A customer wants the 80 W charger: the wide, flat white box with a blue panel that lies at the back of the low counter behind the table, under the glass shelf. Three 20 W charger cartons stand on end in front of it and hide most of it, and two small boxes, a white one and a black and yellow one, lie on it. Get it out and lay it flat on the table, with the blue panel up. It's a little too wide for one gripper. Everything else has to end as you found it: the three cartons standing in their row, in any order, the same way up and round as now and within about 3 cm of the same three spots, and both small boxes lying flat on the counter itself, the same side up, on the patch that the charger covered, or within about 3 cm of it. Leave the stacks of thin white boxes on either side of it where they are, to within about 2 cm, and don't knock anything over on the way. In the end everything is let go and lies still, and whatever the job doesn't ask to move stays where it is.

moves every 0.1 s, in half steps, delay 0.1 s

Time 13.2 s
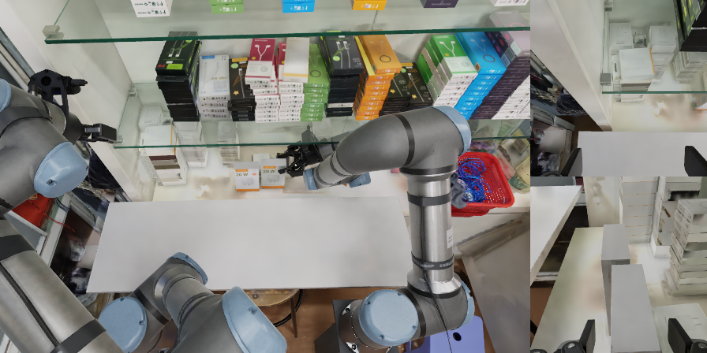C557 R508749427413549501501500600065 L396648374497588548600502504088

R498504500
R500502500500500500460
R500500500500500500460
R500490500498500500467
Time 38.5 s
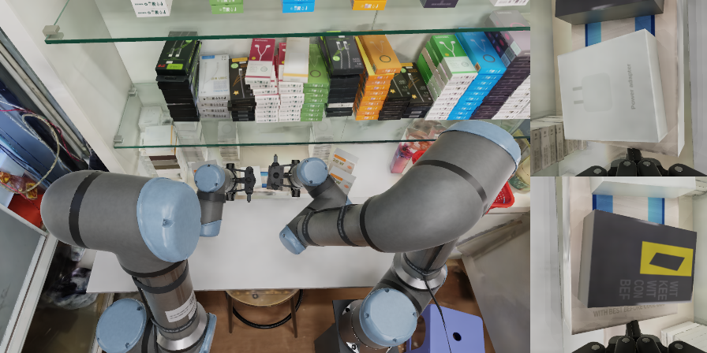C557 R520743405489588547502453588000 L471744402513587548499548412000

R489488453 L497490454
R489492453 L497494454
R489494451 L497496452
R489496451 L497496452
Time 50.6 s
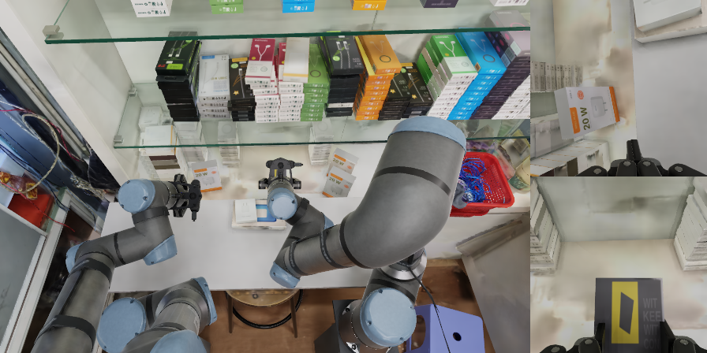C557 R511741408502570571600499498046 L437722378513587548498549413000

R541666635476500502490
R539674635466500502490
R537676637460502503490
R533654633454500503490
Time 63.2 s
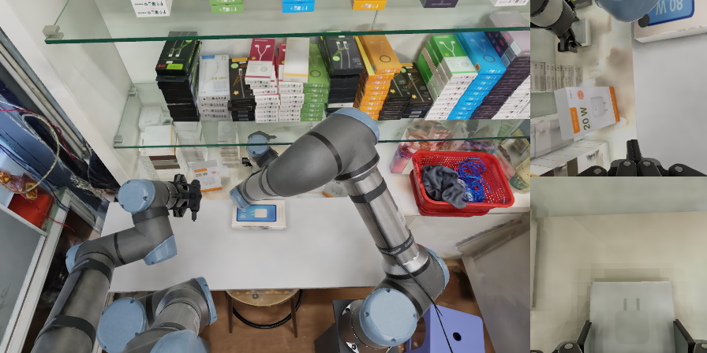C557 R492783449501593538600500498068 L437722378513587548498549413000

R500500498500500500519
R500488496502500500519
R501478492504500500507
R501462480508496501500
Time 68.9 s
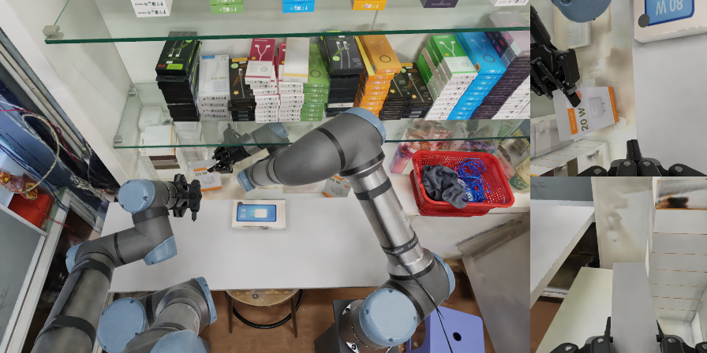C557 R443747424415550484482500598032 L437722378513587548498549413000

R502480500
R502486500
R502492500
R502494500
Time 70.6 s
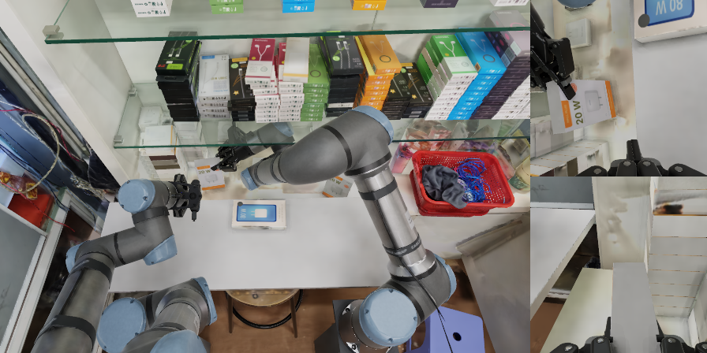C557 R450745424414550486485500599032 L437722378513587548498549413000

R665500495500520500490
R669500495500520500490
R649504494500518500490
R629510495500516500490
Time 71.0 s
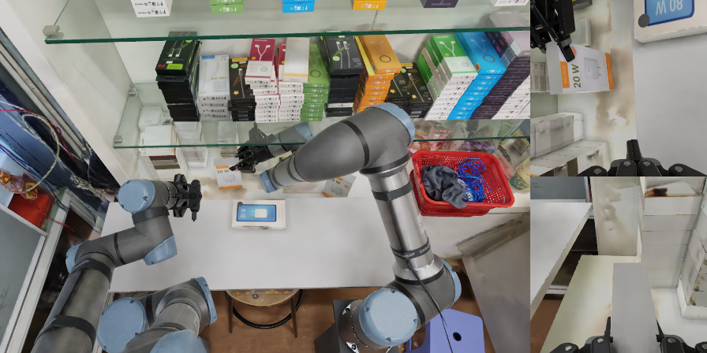C557 R469745424413550494493500600032 L437722378513587548498549413000

R592518496500512500490
R564526496500508500490
R538526499
R522526497
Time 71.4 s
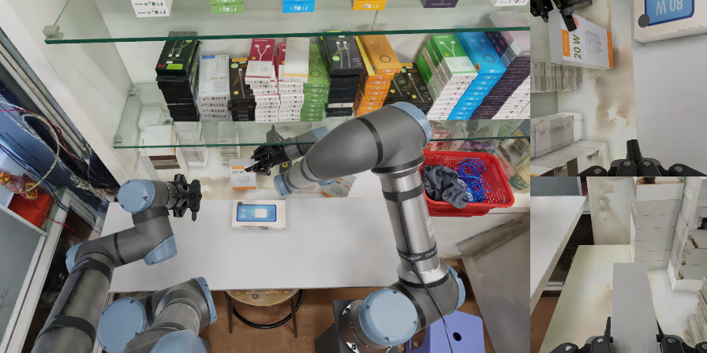C557 R480746424413550498498500600032 L437722378513587548498549413000

R512522499
R506516498
R504510498
R502506498
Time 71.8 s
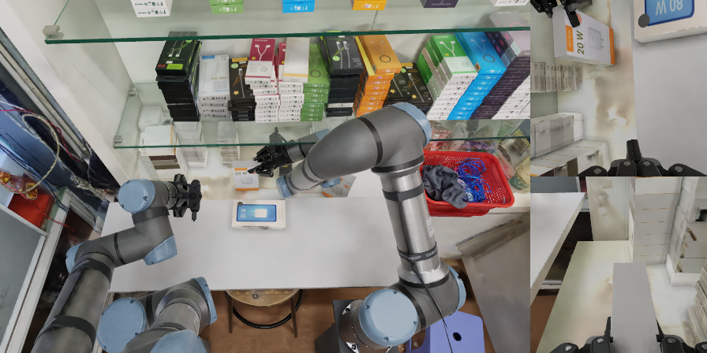C557 R481749423413550498498500600032 L437722378513587548498549413000

R500504498
hold
hold
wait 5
R500502500500500500536
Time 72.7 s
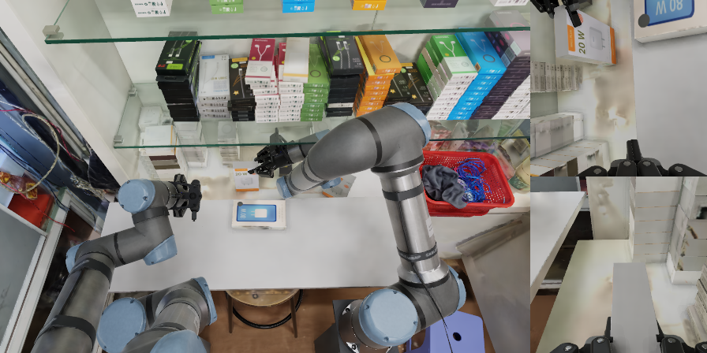C557 R481749423413550498498500600032 L437722378513587548498549413000

R500502500500500500536
R500500502500500500536
R500500502500500500536
R512500501502502500533
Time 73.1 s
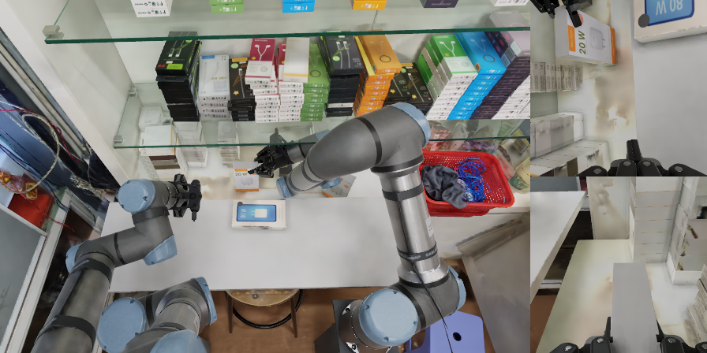C557 R481749423413550498498500600047 L437722378513587548498549413000

R526502500502504500519
R562502496506510500505
R597504492508516501500
R638490477514524503500
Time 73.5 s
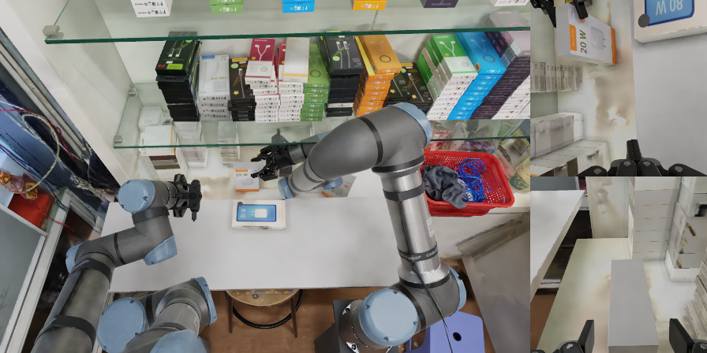C557 R488750423413550502502499600066 L437722378513587548498549413000

R671476465516532505500
R694460449520536507500
R705448438519540509500
R711440432519540511500
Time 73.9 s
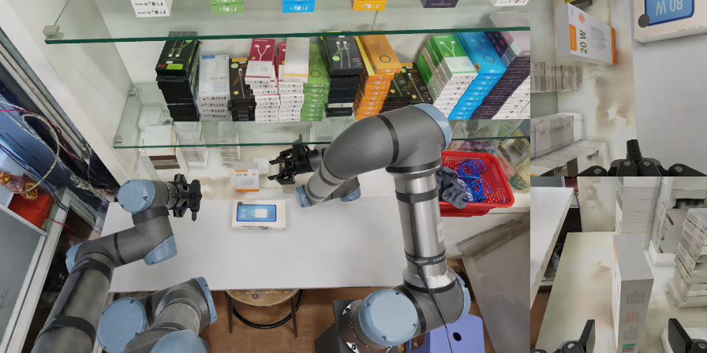C557 R509746418413547518516492598066 L437722378513587548498549413000

R715438428519540513500
R719442432515542515500
R723448437509542515500
R726464447501542514500
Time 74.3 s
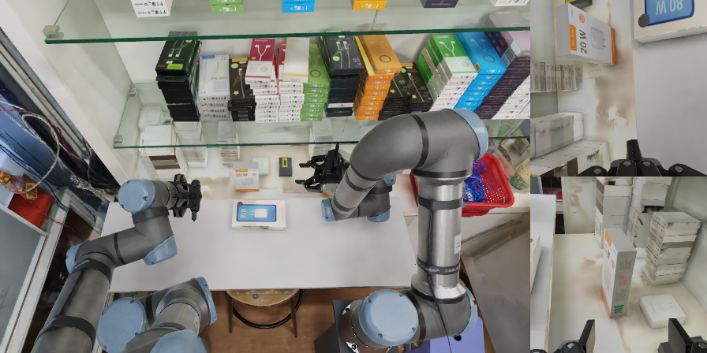C557 R532740411415541533531487594066 L437722378513587548498549413000

R729476457495540512500
R716492470489538511500
R704502480485534509500
R671508487483528509500
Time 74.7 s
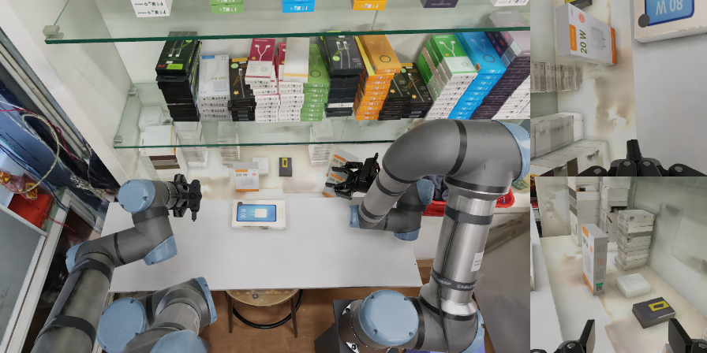C557 R559738406420538546547492588066 L437722378513587548498549413000

R643510494484524507500
R606508497488518505500
R578506499492514503500
R550502499496508502500
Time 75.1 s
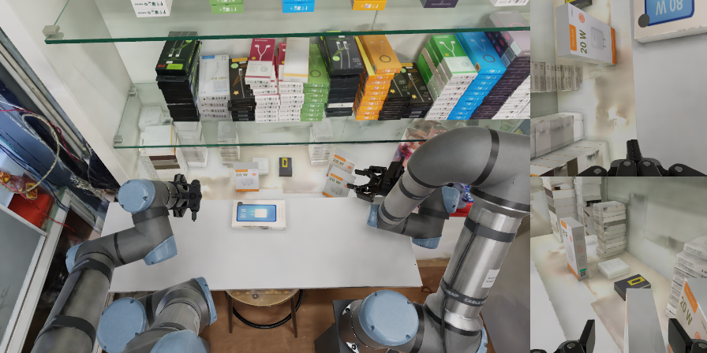C557 R575740405423539551555499584066 L437722378513587548498549413000

R530500500
R516498501
R508498501
R504496500
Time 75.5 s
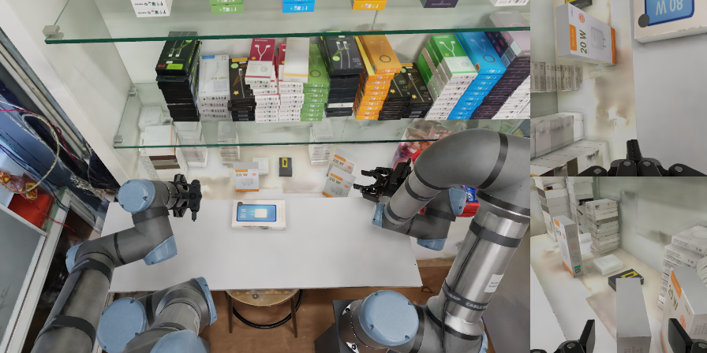C557 R579740405424539552556500583066 L437722378513587548498549413000

hold
hold
hold
hold
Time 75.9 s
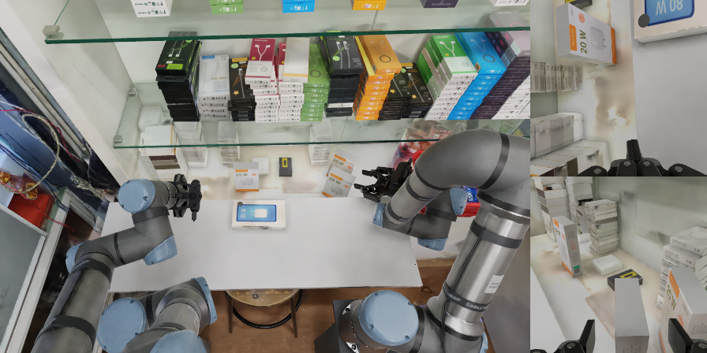C557 R579740405424539552556500583066 L437722378513587548498549413000

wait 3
R494510504496500498500
R489518507494500496500
R477538518491498489500
R464556526487498483500
R460564529489496483500
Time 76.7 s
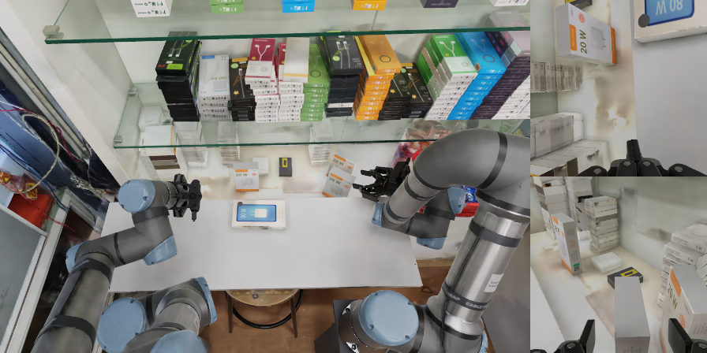C557 R577742406425542551556500583066 L437722378513587548498549413000

R458568531489498485500
R464556526493498489500
R473544520495498492500
R481530513496500496460
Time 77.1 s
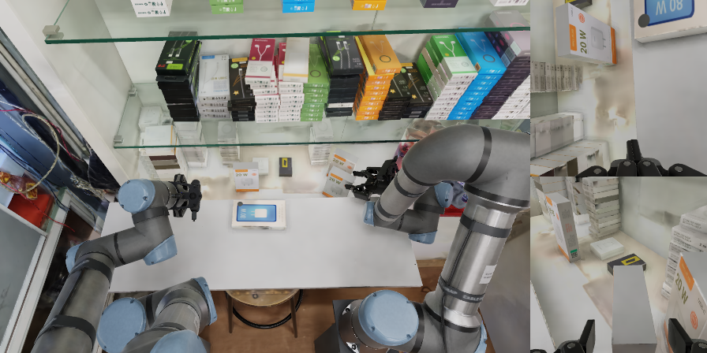C557 R573749410427548548555500583066 L437722378513587548498549413000

R489518507498500498460
R494508504498500498460
R498502502
R500500502500500500460
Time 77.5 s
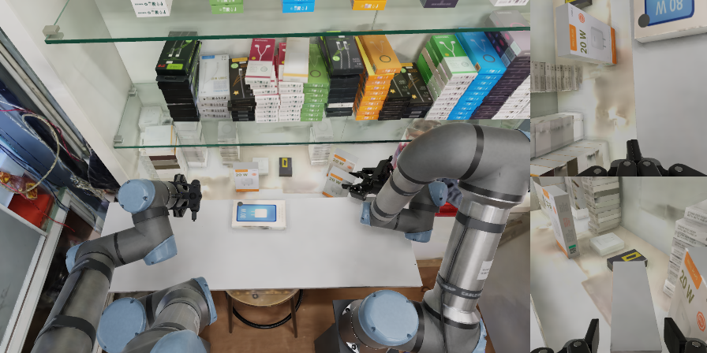C557 R571751411427550548555500583045 L437722378513587548498549413000

R500498500500500500460
R500488500500500500467
R500478500500500500468
R500472500500500500468
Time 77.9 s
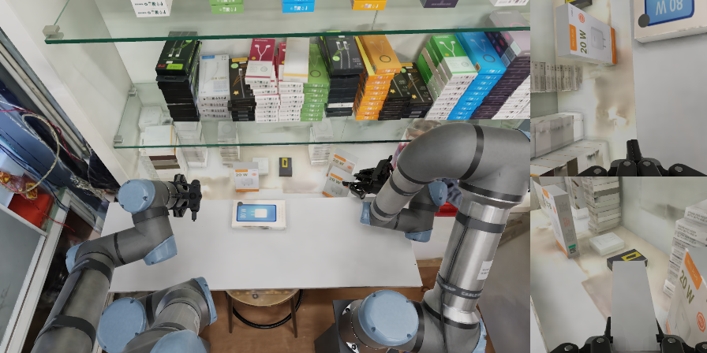C557 R571750411428550548555500583032 L437722378513587548498549413000

R500470500
R500476500
R500484500
R500492500
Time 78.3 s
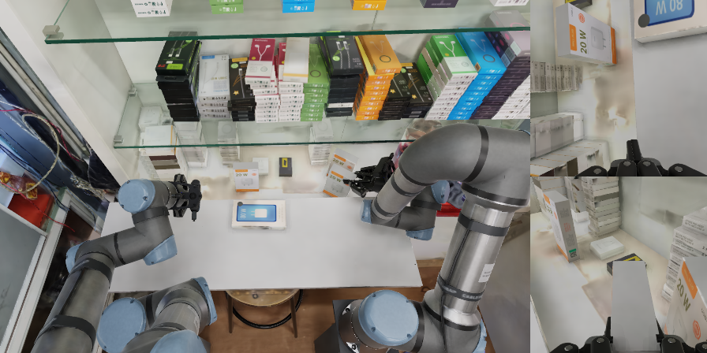C557 R571747411428550548555500583032 L437722378513587548498549413000

R500496498
hold
hold
hold
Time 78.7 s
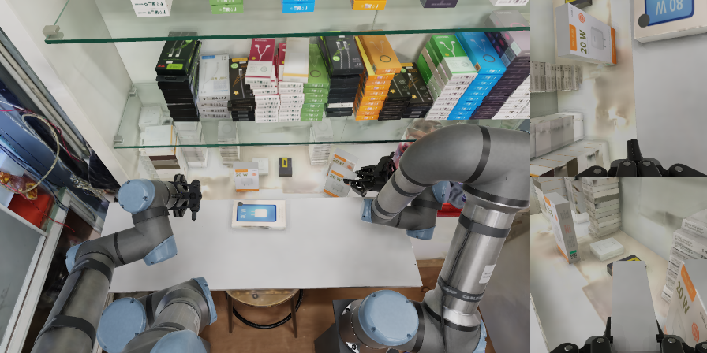C557 R571746411428550548555500584032 L437722378513587548498549413000

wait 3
R488500501
R476500502500496500490
R438500504500492500490
R406500504500486500490
R359500505500480500490
R323500506500474500490
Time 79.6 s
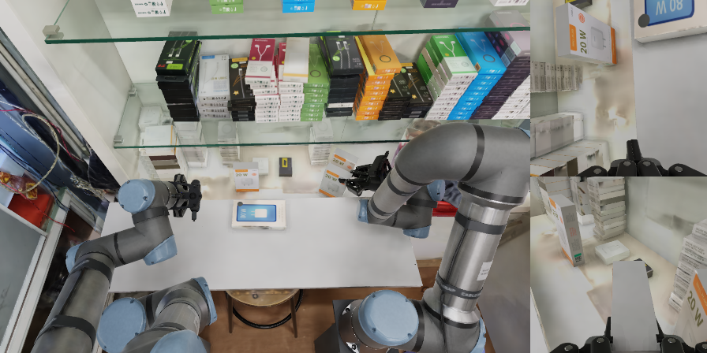C557 R563746411426549545552500586032 L437722378513587548498549413000

R297498510500470500490
R279498513498466500490
R280496525500460500490
R283496532500454500490
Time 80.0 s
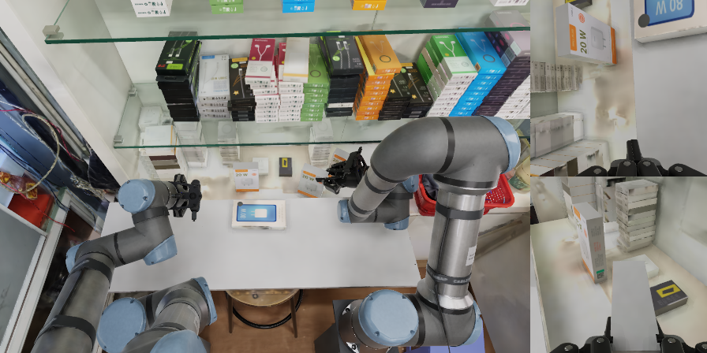C557 R536746413420550533538500593032 L437722378513587548498549413000

R315496546500450500490
R344498556500448500490
R379500566500446500490
R405504572500446500490
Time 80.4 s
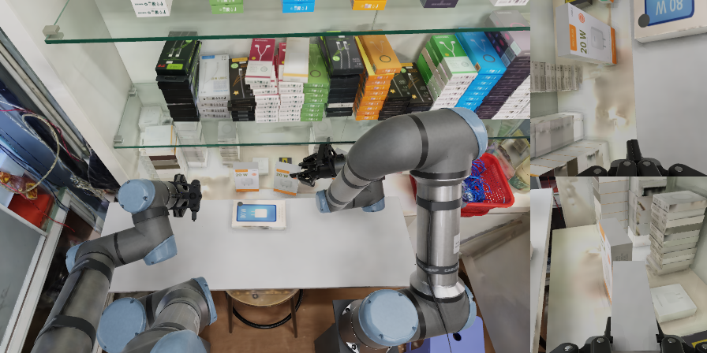C557 R516745420415550515517500598032 L437722378513587548498549413000

R432514560500456500490
R451522547500466500490
R468524530500478500490
R479526519500488500490
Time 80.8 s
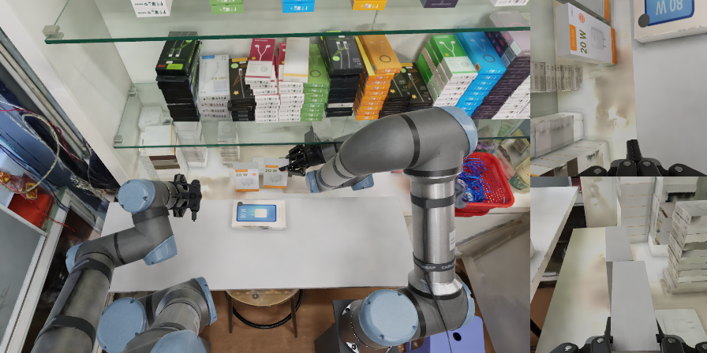C557 R510747425413550502503500600032 L437722378513587548498549413000

R487520509500494500490
R492514505
R496508502
R496504502
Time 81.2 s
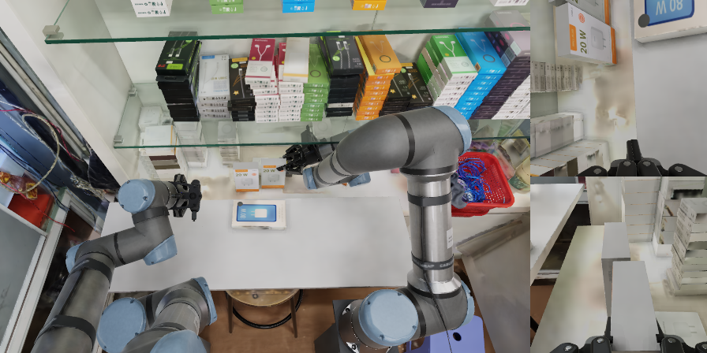C557 R509749426413550500500500600032 L437722378513587548498549413000

hold
hold
hold
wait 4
R502502500500500500536
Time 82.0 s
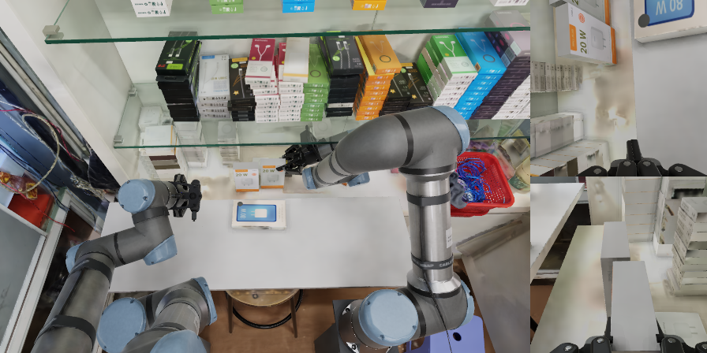C557 R508749427413550500500500600032 L437722378513587548498549413000

R502502500500500500536
R502502500500500500536
R502500500500500500536
R512496501500502502533
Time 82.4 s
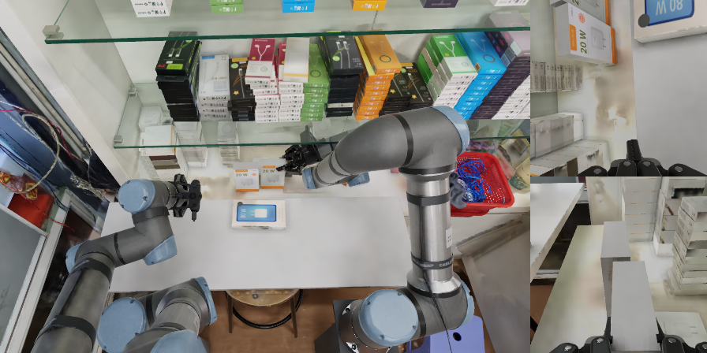C557 R508750427413550500500500600054 L437722378513587548498549413000

R522496499502504502518
R554488498504512506500
R580484495507520509500
R621472492513530511500
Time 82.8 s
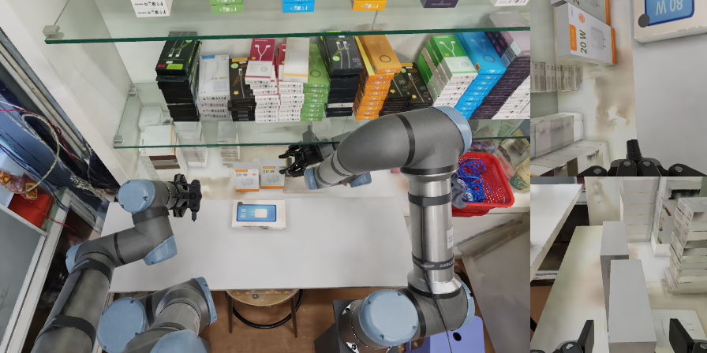C557 R512749427413548503503499600066 L437722378513587548498549413000

R653464488517538513500
R677454484521546511500
R694446481523550512500
R704446480521552511500
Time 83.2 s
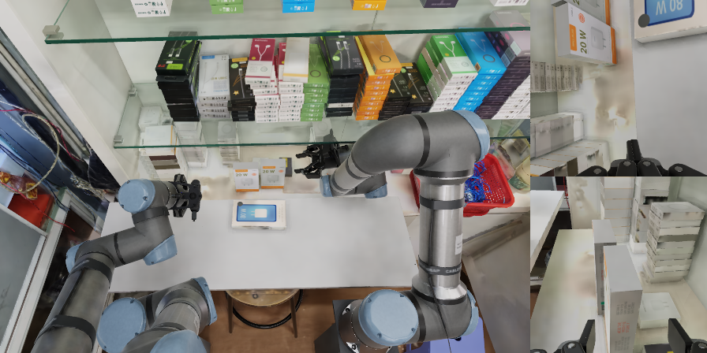C557 R531745426412543521519492598065 L437722378513587548498549413000

R710448482517552511500
R711458488509550511500
R713468496501548512500
R696484507493542514500
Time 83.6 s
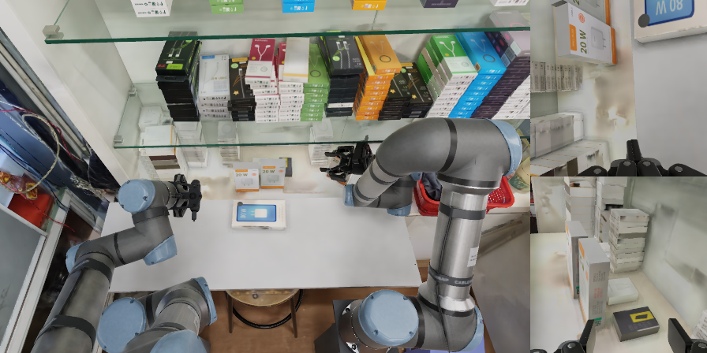C557 R556739424417537542540487591065 L437722378513587548498549413000

R681494514487538513500
R649504518483530513500
R623510518483524511500
R589510514485516509500
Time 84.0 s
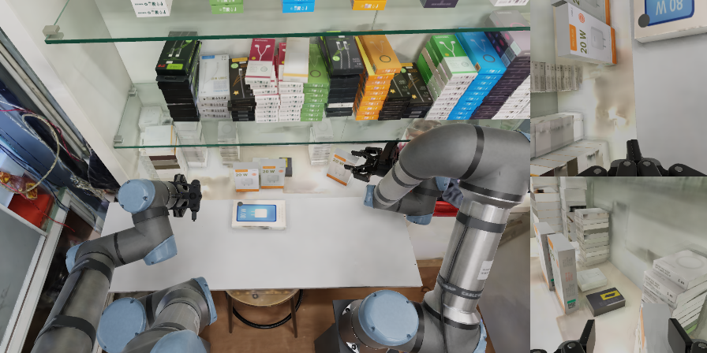C557 R577739426422535552554494584065 L437722378513587548498549413000

R565508510489512507500
R542504507492506505500
R524502504496504504500
R512502503
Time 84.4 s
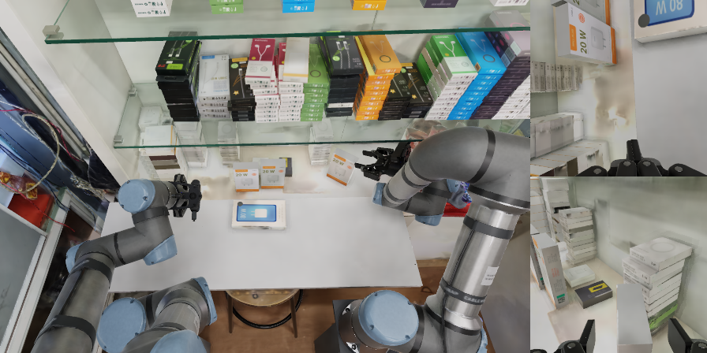C557 R584739427424535554558500582065 L437722378513587548498549413000

R506500500
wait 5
R494508504496500496500
R489516507494498494500
R477536516491498487500
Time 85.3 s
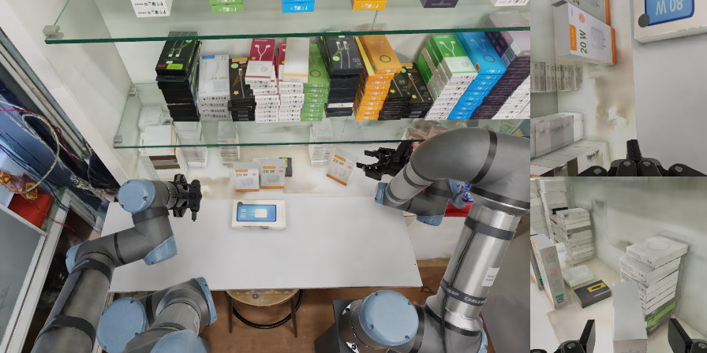C557 R585740427424536554558501581065 L437722378513587548498549413000

R464554524489496483500
R460562525489496483500
R458564527491496485500
R464554522493498487500
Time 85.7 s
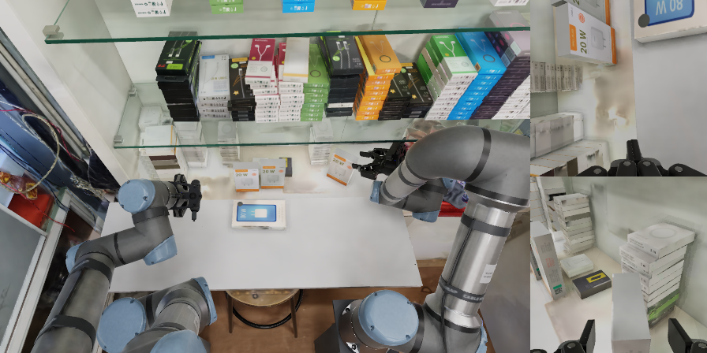C557 R581746430426543551557501582065 L437722378513587548498549413000

R473544518495498492500
R481528513496498494460
R487514507498500498460
R494506504500500498460
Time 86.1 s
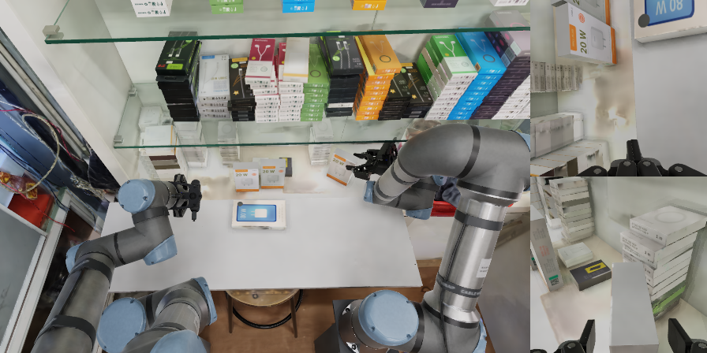C557 R578751432427546550556500583065 L437722378513587548498549413000

R496502502
R498498502500500500460
R498498500500500500460
R498488500500500500467
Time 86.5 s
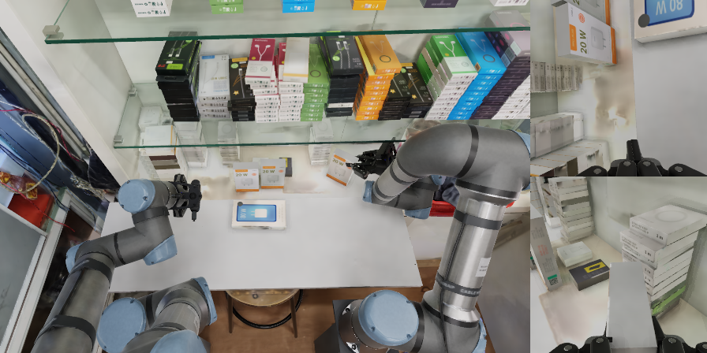C557 R578751432427547550557500582033 L437722378513587548498549413000

R498478500500500500467
R498470500500500500467
R498468500
R498474500
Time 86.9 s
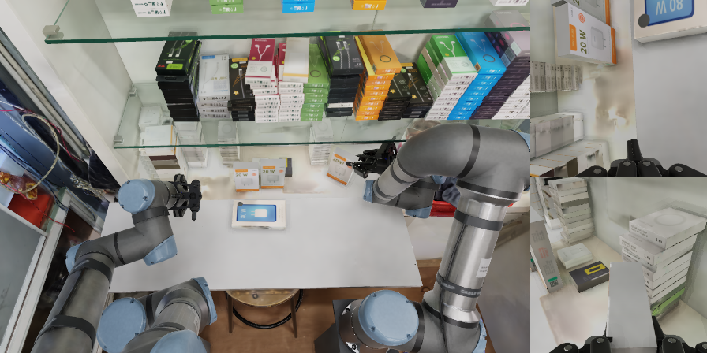C557 R578748432427547550557500582033 L437722378513587548498549413000

R498482500
R498490500
R498494500
R498496500
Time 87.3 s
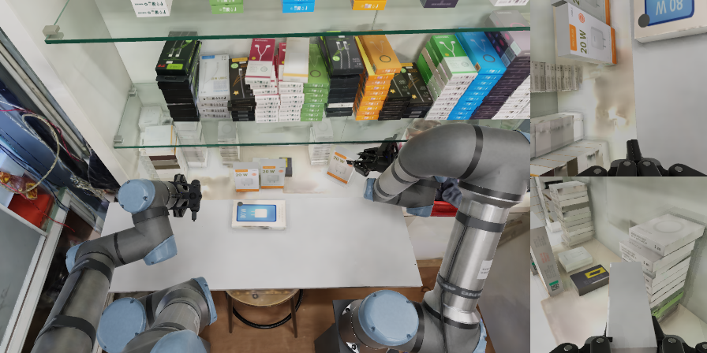C557 R578746432427547550557501582033 L437722378513587548498549413000

hold
hold
hold
hold
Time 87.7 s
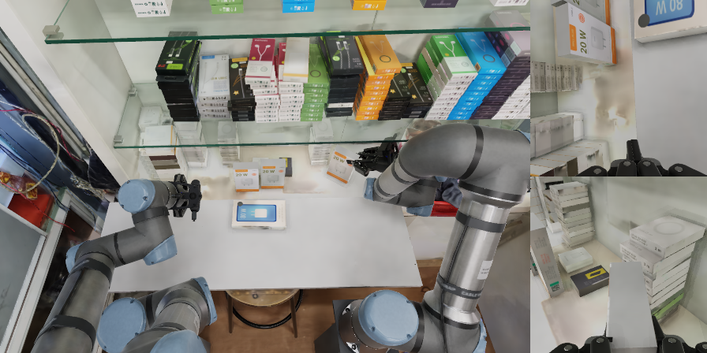C557 R577746432427547550557501583033 L437722378513587548498549413000

hold
R490502497500494500490
R478500495500490500490
R449500491500476500490
R421496485500466500490
R381496478500448500490
R350494472500436500490
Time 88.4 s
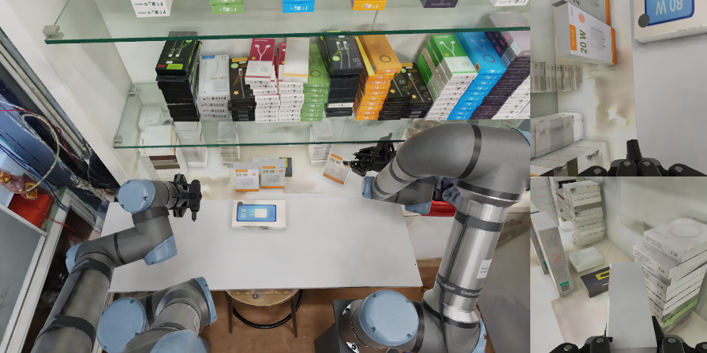C557 R568746430421547539545501590033 L437722378513587548498549413000

R334494469502428500490
R326492466502426502490
R344496469502434502490
R364502473500444502490
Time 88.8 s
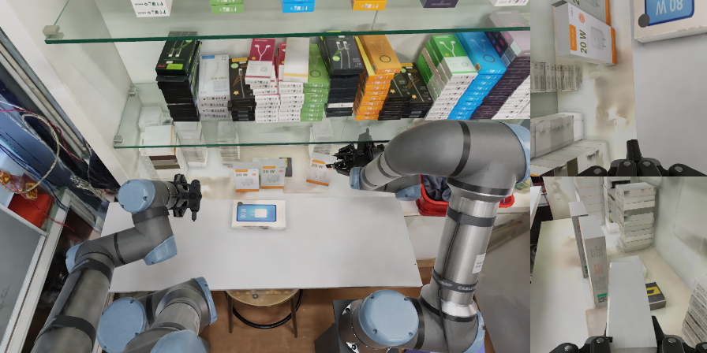C557 R551746427413547517520501598033 L437722378513587548498549413000

R399512479500458502490
R427522485500470500490
R455524491500482500490
R474526494500490500490
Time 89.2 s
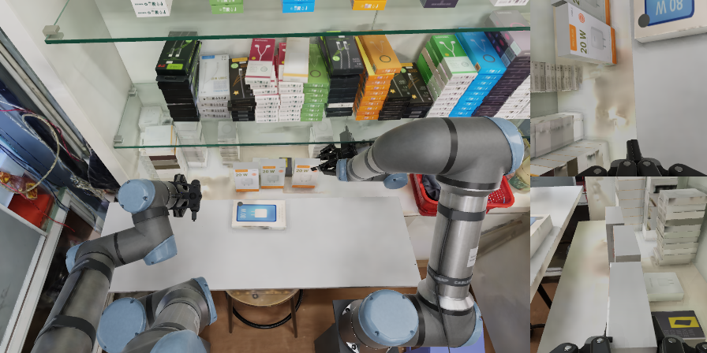C557 R539748425412547502503501600033 L437722378513587548498549413000

R486520497
R494514500
R498508502
R498504502
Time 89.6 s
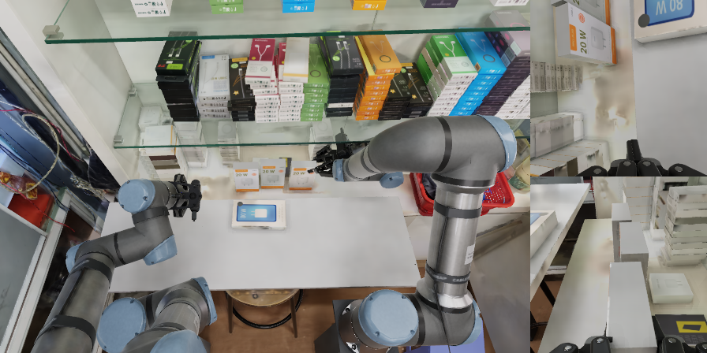C557 R537750424412547500501501600033 L437722378513587548498549413000

hold
hold
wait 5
R500500500500500500536
R500502500500500500535
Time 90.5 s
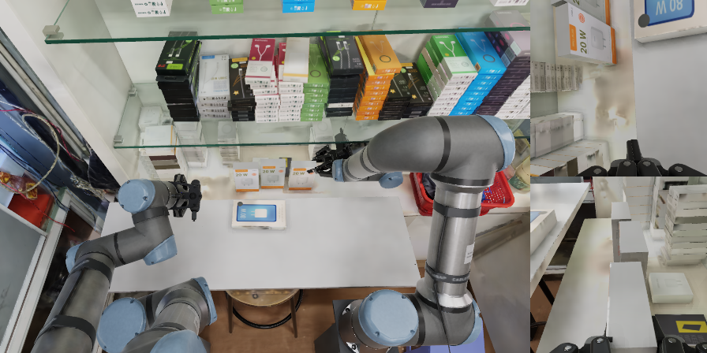C557 R537750424412547500501501600033 L437722378513587548498549413000

R500500500500500500535
R500500500500500500535
R510496501500504500535
R518492501500508500521
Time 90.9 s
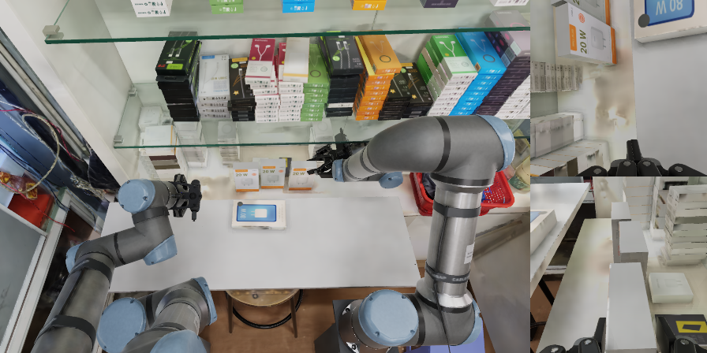C557 R537750424412547500501501600061 L437722378513587548498549413000

R544484501502522502506
R568476501502534502500
R590466502504544506500
R606460503503550508500
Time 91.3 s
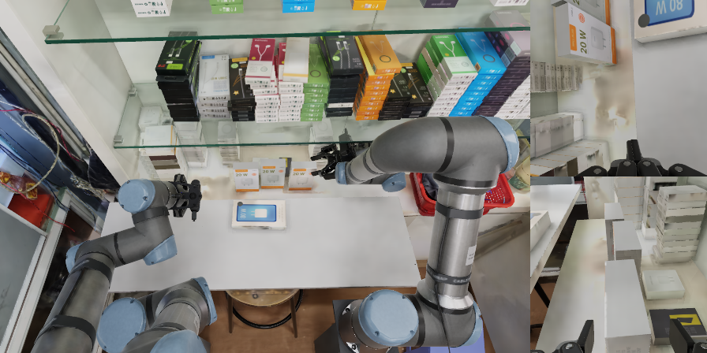C557 R542748425412546509510500599068 L437722378513587548498549413000

R602462503503546512500
R592464500503542514500
R570474499501530512500
R552482497501522510500
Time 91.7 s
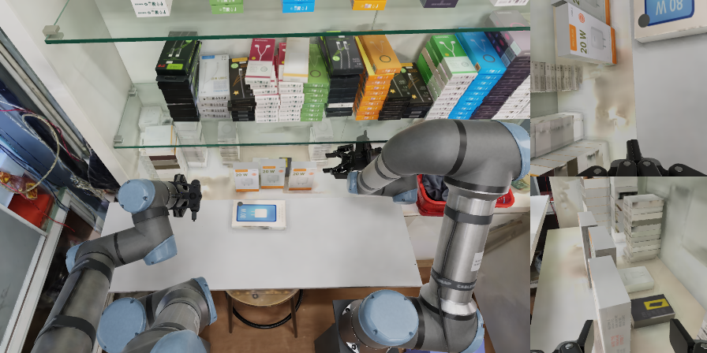C557 R554744425413542526529499596068 L437722378513587548498549413000

R534490496499514508500
R520494497500508504500
R512498497
R506500498
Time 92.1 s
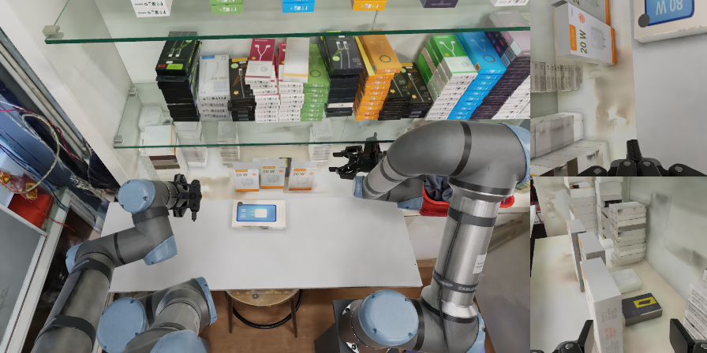C557 R558742425413539531534500594068 L437722378513587548498549413000

R504502498
hold
hold
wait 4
L500500500500500500540
